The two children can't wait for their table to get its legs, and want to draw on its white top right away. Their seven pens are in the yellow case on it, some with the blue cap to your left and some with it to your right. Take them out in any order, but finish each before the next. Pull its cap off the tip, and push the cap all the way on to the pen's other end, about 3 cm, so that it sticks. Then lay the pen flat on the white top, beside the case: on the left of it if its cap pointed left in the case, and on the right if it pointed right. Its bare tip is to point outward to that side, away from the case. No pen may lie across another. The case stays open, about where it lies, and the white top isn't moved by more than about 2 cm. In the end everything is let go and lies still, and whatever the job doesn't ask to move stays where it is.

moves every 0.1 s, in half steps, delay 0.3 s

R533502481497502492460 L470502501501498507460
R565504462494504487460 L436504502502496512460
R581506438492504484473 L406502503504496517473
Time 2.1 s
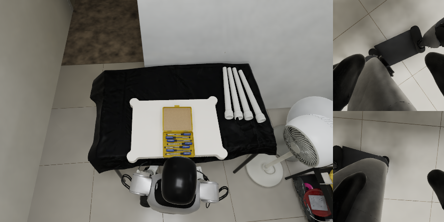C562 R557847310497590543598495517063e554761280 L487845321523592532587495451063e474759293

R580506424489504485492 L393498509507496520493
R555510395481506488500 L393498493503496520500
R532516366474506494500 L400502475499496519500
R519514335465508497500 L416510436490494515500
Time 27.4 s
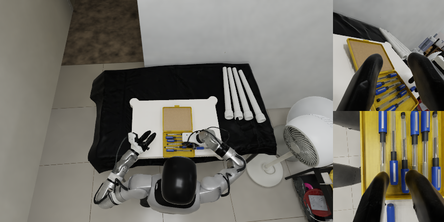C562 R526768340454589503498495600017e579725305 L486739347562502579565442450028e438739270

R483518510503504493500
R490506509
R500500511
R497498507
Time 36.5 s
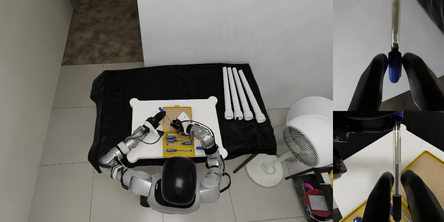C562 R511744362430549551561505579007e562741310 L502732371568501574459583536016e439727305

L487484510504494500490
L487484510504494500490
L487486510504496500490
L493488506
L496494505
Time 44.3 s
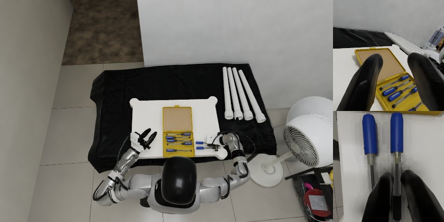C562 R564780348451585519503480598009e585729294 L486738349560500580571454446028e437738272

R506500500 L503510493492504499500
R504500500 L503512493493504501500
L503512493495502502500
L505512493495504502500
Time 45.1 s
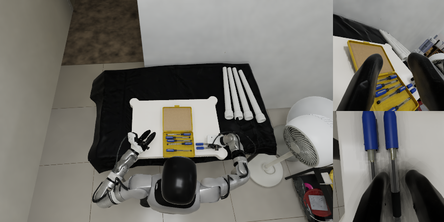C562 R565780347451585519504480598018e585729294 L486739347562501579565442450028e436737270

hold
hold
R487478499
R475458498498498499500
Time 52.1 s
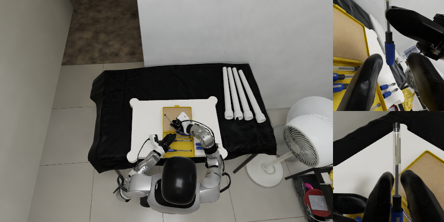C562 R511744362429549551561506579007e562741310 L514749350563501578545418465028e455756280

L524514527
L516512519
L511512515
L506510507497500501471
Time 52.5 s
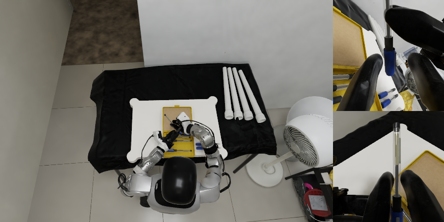C562 R511744362429549551561506579007e562741310 L518750355563502578545418466028e459758284

L503506503497500501471
L504502500500502500485
L504502501500502500485
L508506497500502500485
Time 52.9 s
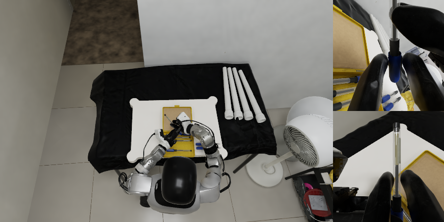C562 R511744362429549551561506579007e562741310 L519751357562503578546417467016e461758287

L511510494
L522518483
L530528473
L537534467
L536534469
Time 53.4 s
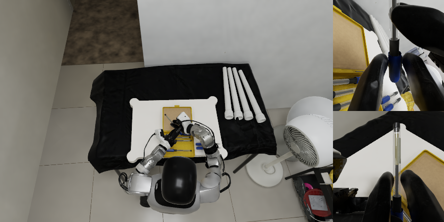C562 R512744363430550551562505579007e562741310 L520752356561502579546417467016e462759286

L516524470508500512490
L499516470518500525490
L470496473545502555490
L449478477566502578490
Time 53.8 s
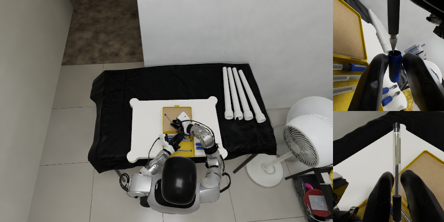C562 R511744363430549551561505579007e562741310 L525758350562503578548420465016e462759282

L431460500582502596490
L428446523587500600490
L421432552590500603490
L417426566590498603490
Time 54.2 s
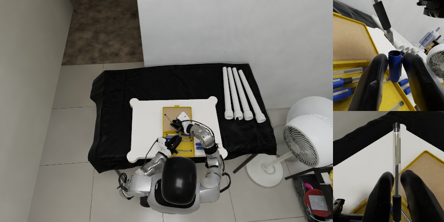C562 R511744363430549551561505579007e562741310 L517755348563503578572460443016e454754284

L416426574590498603490
L415426576591496601490
L427434574591496601490
L434438573592498604490
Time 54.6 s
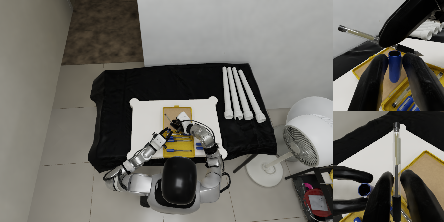C562 R511744363430549551561505579007e562741310 L505742356565501576569541441016e441741292

L456450566592498604490
L471466562591498606490
L492484551585496599490
L500498543580496595490
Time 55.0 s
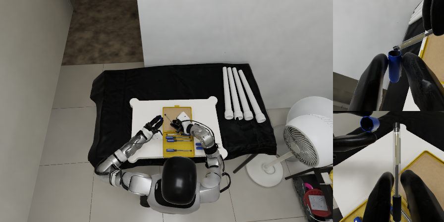C562 R511744363430549551561505579007e562741310 L496730367565499576525595480016e437730298

L506502528563496573490
L503504519548494556490
L501502509529494529490
L501496503517494511490
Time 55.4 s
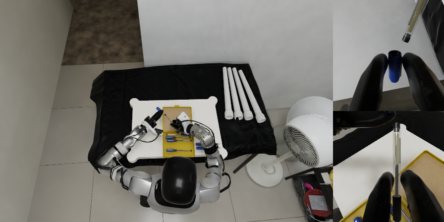C562 R511744363430549551561505579007e562741310 L500731372568501573468590529016e438727304

L498488506510496502490
L493488508506494500490
L489486511504494500490
L487484510504494500490
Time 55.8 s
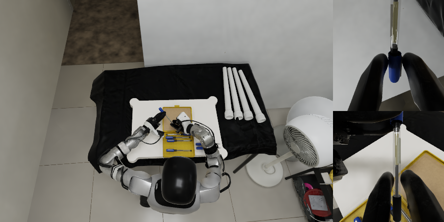C562 R511744363430549551561505579007e562741310 L502733371568501573460584536016e439727305

L487484510504496500490
L487484510504496500490
L489486511504496500490
L493488508
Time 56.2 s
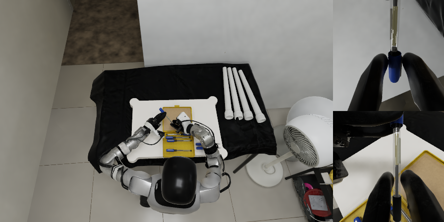C562 R511744363430549551561505579007e562741310 L502733371568501574459584536016e439728305

L496492505
L499496502
hold
hold
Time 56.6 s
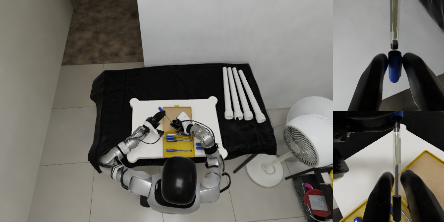C562 R511744363430549551561505579007e562741310 L501732372566500575459583537016e439727305

hold
L501502498
L503506497
L504506495
L507508494
L508512490
L508514490
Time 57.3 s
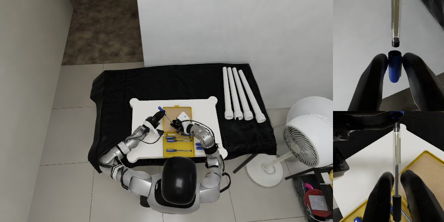C562 R511744363430549551561505579007e562741310 L501731373566499575459583537016e439727305

L508516490
L510514491
L507514492
L505512493
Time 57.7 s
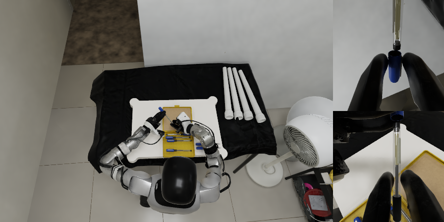C562 R511744363430549551561505579007e562741310 L502732372566499575459583538016e439728305

L504510495
L504508495
L504510495
L501506496
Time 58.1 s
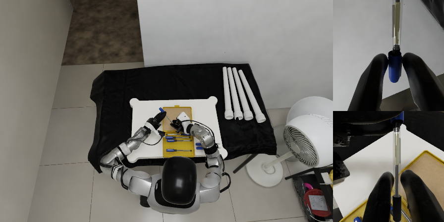C562 R511744363430549551561505579007e562741310 L502732371566499575459583538016e439729305

L501504498
hold
hold
hold
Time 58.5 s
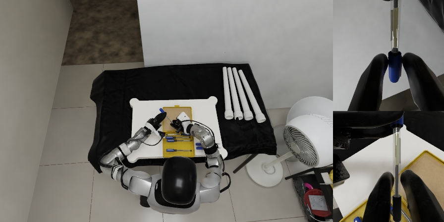C562 R511744363430549551561505579007e562741310 L503733371566499575459583537016e440729305

L506506496
L511510489
L518516483
L521518480
L526520478
L526522478
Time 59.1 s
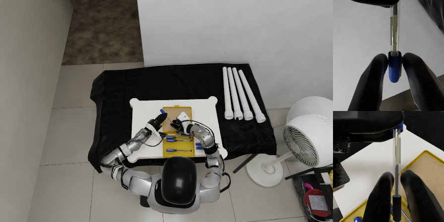C562 R511745362430550551561506579007e562741310 L503735370565499576458583537016e440730304

L523518481
L520516482
L510508491
L503502497
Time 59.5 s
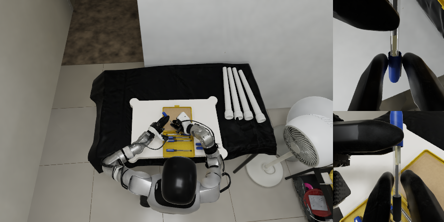C562 R511745362430550551561506579007e562741310 L507738367565499576458583537016e441733304

L503502497
L503502497
L503502497
L505502498
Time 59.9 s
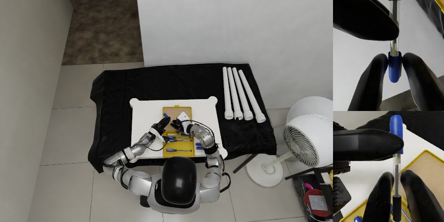C562 R511745362430549551561506579007e562741310 L508738367565499576458583537016e442734304

L505502498
L505502498
L503502497
hold
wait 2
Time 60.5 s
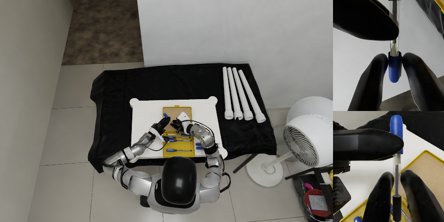C562 R511744362430549551561506579007e562741310 L508738367565499576458583537016e441734304

L500500500500502500514
L499498502500502500514
L487496490500500500511
L468492483
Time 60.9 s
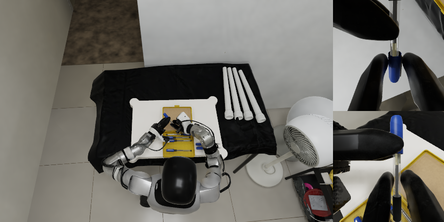C562 R511744362430549551561506579007e562741310 L508738366566499575458583537017e441733304

R517508496497498490494 L466488478493494486500
R533510494497496480494 L473484482485496472500
R556518488492490460494 L477484487470494458500
R574524482489486448494 L477488488462494450500
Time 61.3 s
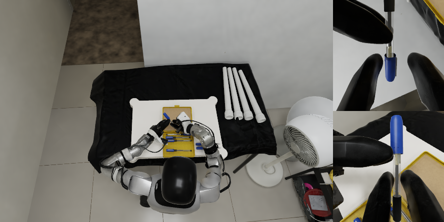C562 R513744363431551551561504579007e564738310 L505739362567502574461586534028e439732300

R600536478483478439494 L480488485449494439500
R619548472480474436494 L479490487440494430500
R626556475486468445494 L481490488433492426500
R623558478490464455494 L481492488431492425500
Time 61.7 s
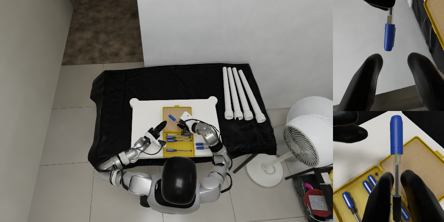C562 R525746360443569544553491584007e572729309 L502738359567501575484598513028e436731296

R614566479497458471494 L482492486431492425500
R608570483503456482494 L482494486431492425500
R600582487510460496494 L482496486433492426500
R590588491516464502494 L480498485433492426500
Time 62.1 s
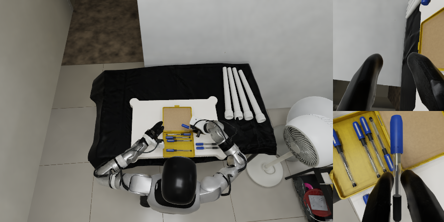C562 R546755356457586529531484594007e582721303 L498738357565503576528592473028e435732291

R569580495516472504494 L479498483435492426500e506524459
R554572500514482503494 L480500481437492425500e507524455
R535552499508490501494 L478500480439494426500
R531540497 L474504479440496429500
